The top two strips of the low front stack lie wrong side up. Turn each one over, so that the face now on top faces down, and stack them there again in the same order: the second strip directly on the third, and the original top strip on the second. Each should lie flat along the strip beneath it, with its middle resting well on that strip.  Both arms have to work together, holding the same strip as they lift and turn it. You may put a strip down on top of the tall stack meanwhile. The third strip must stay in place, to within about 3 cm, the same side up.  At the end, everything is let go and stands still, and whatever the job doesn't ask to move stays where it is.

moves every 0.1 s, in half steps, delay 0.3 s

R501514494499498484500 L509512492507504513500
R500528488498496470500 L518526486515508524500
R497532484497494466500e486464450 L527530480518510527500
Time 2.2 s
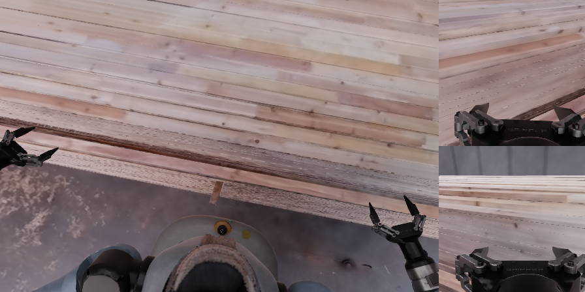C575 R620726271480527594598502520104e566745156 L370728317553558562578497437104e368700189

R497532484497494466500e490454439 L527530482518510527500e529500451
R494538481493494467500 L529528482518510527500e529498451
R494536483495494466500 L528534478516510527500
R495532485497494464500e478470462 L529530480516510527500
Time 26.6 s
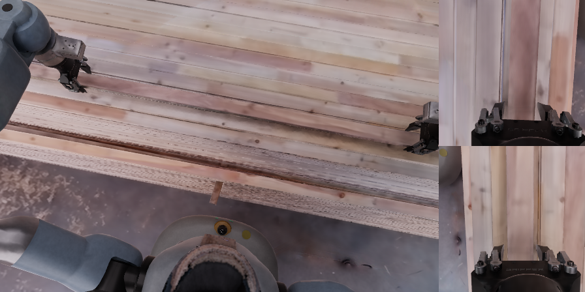C575 R631710308501600507519493598054e615621214 L403710351502600508482508402054e385620258

R495454476504500499500 L495454476506500499500
R491472445506500499500e487480427 L487472447508500498500e485478427
R484488430506500499500e485480417 L488488431506500499500e488478419
R484490430507500496500 L486488429508500500496
R482490428510500498500 L488488429510500498500
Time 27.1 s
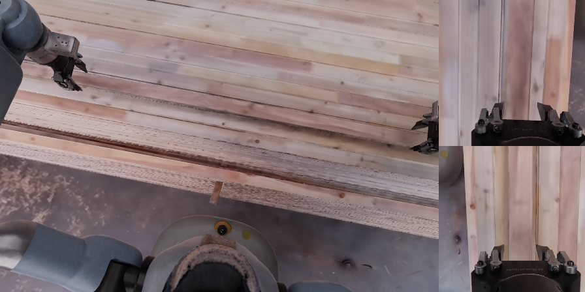C575 R630702305502600510519490598054e614619209 L403703348503599510482510402054e384618253

R483494448508498500500 L494492448507500496500
R488500470516498499495e480498431 L498498470516502497500e492498428
R493504477524500495495e475504417 L498504478525500495500e489506415
R494508481527500493495 L498510482529500494500
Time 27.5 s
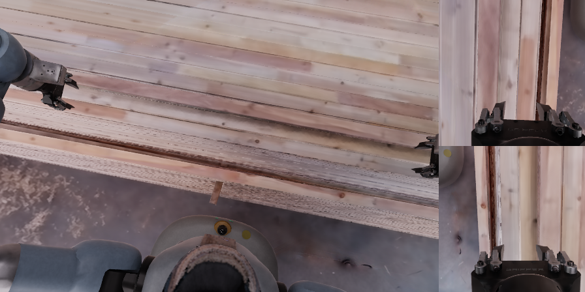C575 R628700291503599516519484597054e612619190 L400700335503599516483516403052e379617235

R493514495531498494500 L503514493531500494500
R491518498532498496500 L507516495531500492500
R491516498532500496500 L507514496533502491500
R491516498532500496500 L505516497533502493495
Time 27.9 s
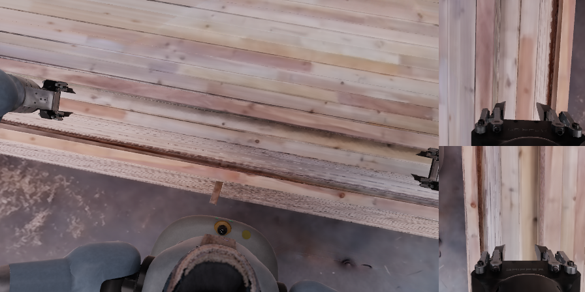C575 R628700289508594534518465592050e609622174 L399700332506594535483535408051e376621218

R493518497532500496500 L505516497531500494495
R495516503534498495500 L507514503531500492495
R494514509532498496500 L508512511533500491500
R496512519532500496500 L508512519533500493500
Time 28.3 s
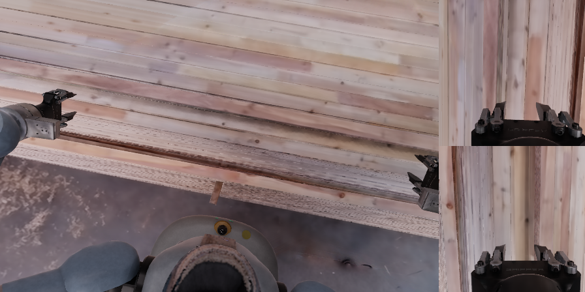C575 R628702290512582556516442580049e606631159 L400702333511582557485558420049e372629203

R499510527531500494500 L511510522531500494500
R499512527532500496494 L511510526531500492500
R498512529532500496494 L512510528531500492500
R500514531532500496495 L510512529531500492500
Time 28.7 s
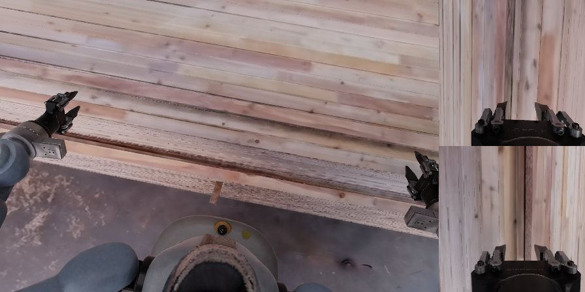C575 R629703294515564575512423563049e603637150 L400703337514564576488577438046e372636194

R498512529530498496500 L510512529529502492500
R499512515516500499500 L507514515515500495500
R499514506508500500500 L501514506507500496500
R500510508510500500500 L504508507512500498500
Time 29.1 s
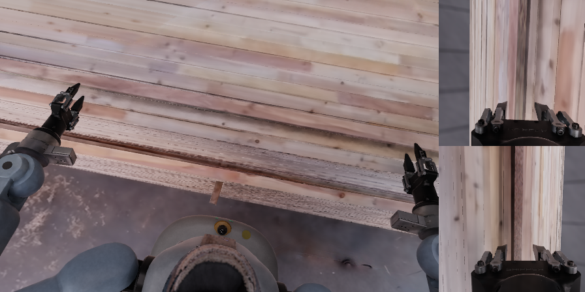C575 R630704301518542589507409541043e605641149 L402703344517542589492591459046e369641194

R500514508508500500500 L502514510509500496495
R502512508508500498500 L504514507507500496495
R504508509 L500508510
R504508509502502500500 L502506512
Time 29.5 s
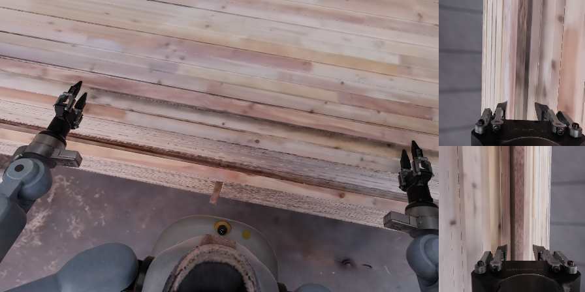C575 R630705303518534592506406533043e608644151 L403705347518533593494594467045e367644197

R505504507 L502502512502500500500
R503504505 L502502510
R504504507 L500504508
R502502508 L500502510
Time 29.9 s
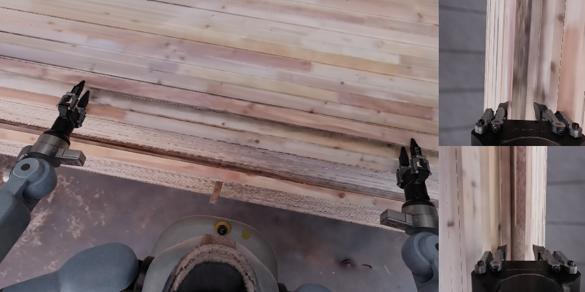C575 R630706305518530594505405530043e611646153 L403706349518530594495595470041e365646200

R503502505 L500502510
R503504504 L499502506
R502504502
hold
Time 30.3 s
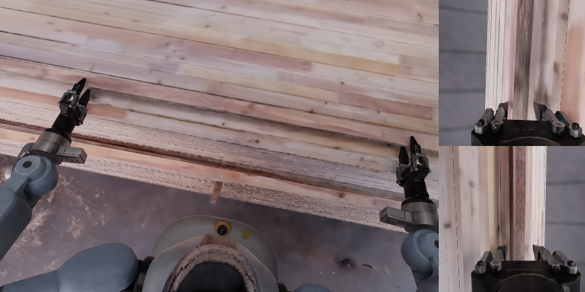C575 R630706307518530594505405529043e612646154 L404706350518529594495596471041e364647201

hold
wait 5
R500500500500500500460 L500500500500500500460
R500500500500500500460 L500500500500500500460
R500496500502500500470 L500492502502500500471
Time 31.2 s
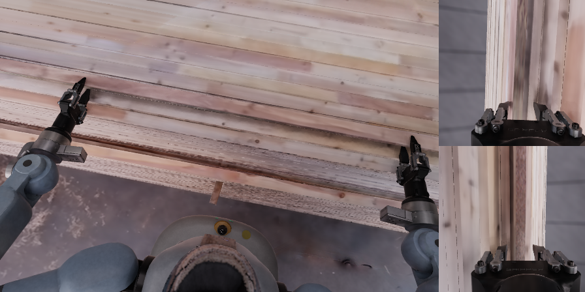C575 R631707307519530594505405530043e612647154 L404707351518530594495595471041e364647202

R500496500502500500483 L500494500502500500483
R500500500500500500484 L500498500500500500484
R500500500500500500485 L500500500500500500485
L500500498500500500485
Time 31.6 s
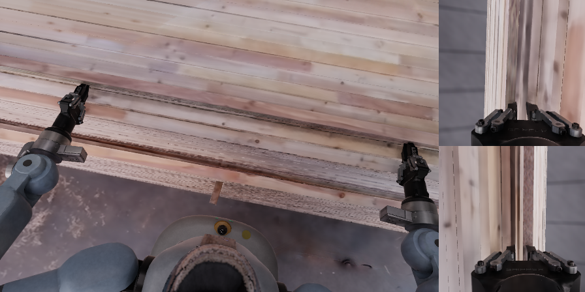C575 R631707307519530594506405530017e612647154 L404707351518530594495595470016e364647202

hold
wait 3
R500480498490500502490 L500478498490500502490
R499458494480500504490 L499458496480500504490
R496452482475500505490 L496450482477502507490
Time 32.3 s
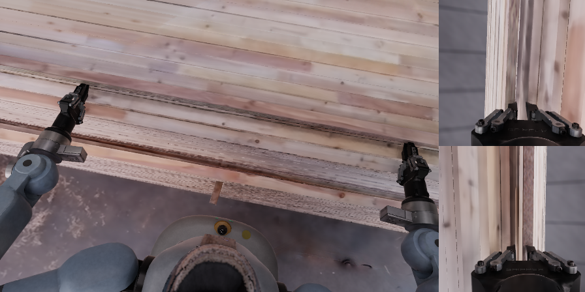C575 R631707307519530594506405529016e612646154 L404707351518530594496595471016e364647202

R495450475474498503490 L495450475475502507490
R494452473474498503490 L494456469473500507490
R496454472474500503490 L496458470473500507490
R495458476472500504490 L495462475473502507490
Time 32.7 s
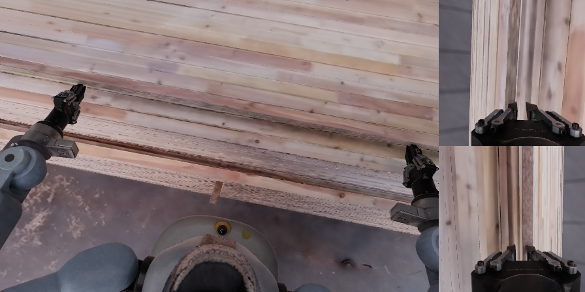C575 R630703303517548586510412547016e609644151 L403702347517547587493588454016e366644198

R496460480472498504490 L496466478473502507490
R500466488472498504490 L497472486471500508490e507462535
R499474494473498506490 L498476492471500508490e506460548
R500478498473500506490 L497480496471500506490
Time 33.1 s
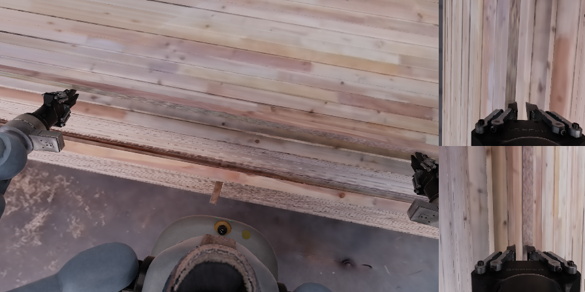C575 R628698296514568572514426566016e607639152 L401697339515567573489575434016e369639197

R500480500473500506490 L498482498471500506490
R500480500473500506490 L500484500471502506490
R502482500471500506490 L500486500471502506490
R503482504470500504490 L500488502470500504490
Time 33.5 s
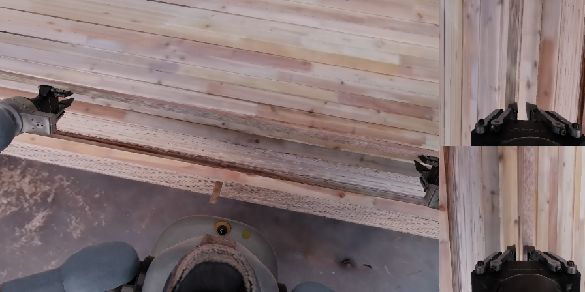C575 R627696292510583554516445582016e610634161 L401695336511583555486556418016e370631207

R502484508471500506490 L499488506471500506490
R506490527471500506490 L504492528471500506490
R511496545471500506490e471422630 L507496545469500506490e568434617
R515502562471500506490e461426653 L511502563471500506490e586440634
